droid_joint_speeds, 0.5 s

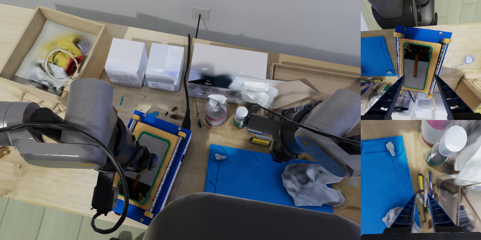R joints -44 -55 48 -105 123 -78 61, 373 -192 60, 13 9 -99, 98 -13 12, 29. L joints -56 67 -55 -139 -103 -85 12, 238 152 156, -2 -10 -99, 5 99 -10, 77. Camera 131 23 848, 31 5 -95, 17 -99 0

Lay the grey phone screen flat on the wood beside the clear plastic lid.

[-0.20, 0.01, 0.24, 0.09, -0.07, 0.05, 0.05, 0.72, -0.31, -0.08, -0.31, 0.01, -0.01, 0.03, -0.08, 0.24]
